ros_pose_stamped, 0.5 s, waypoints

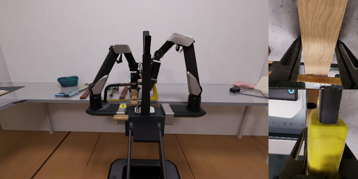R 97 -50 112, -2 20 -98, 100 4 -1, 25. L 175 74 17, -7 -2 -100, 3 -100 1, 45. Camera -787 40 389, 95 3 -31, 4 -100 0
right_pose: {position: {x: 0.0972, y: -0.0499, z: 0.1120}, orientation: {x: -0.692, y: -0.716, z: -0.065, w: 0.075}}
right_gripper: {position: 0.0251}
left_pose: {position: {x: 0.1751, y: 0.0736, z: 0.0171}, orientation: {x: 0.999, y: 0.013, z: -0.035, w: 0.008}}
left_gripper: {position: 0.0447}

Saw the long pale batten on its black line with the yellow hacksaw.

right_pose: {position: {x: 0.0993, y: -0.1045, z: 0.1130}, orientation: {x: -0.689, y: -0.717, z: -0.069, w: 0.080}}
right_gripper: {position: 0.0180}
left_pose: {position: {x: 0.1752, y: 0.0736, z: 0.0171}, orientation: {x: 0.999, y: 0.013, z: -0.035, w: 0.008}}
left_gripper: {position: 0.0000}
